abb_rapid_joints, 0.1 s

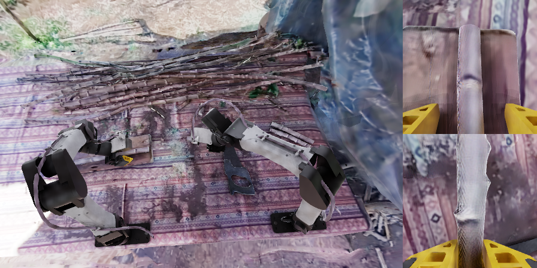R joints 44 109 82 -41 0 -38, 318 -23 85, 27 27 -92, 96 -16 23, 19. L joints 17 110 67 -58 41 104, 312 318 37, 6 -66 -75, -99 -13 3, 55. Camera 4 36 872, 41 -3 -91, -7 -100 0
T_ROB_R: MoveAbsJ [43.7,108.8,82.3,-41.3,0.0,-38.4], vmax, fine, tool0;
T_ROB_R: g_MoveTo 18.5;
T_ROB_L: MoveAbsJ [17.4,109.5,66.9,-58.1,40.7,103.7], vmax, fine, tool0;
T_ROB_L: g_MoveTo 54.8;

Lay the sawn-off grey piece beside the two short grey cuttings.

T_ROB_R: MoveAbsJ [38.8,102.8,74.8,-40.0,-5.1,-35.1], vmax, fine, tool0;
T_ROB_R: g_MoveTo 0.0;
T_ROB_L: MoveAbsJ [19.4,108.3,69.9,-63.6,41.2,106.3], vmax, fine, tool0;
T_ROB_L: g_MoveTo 54.6;
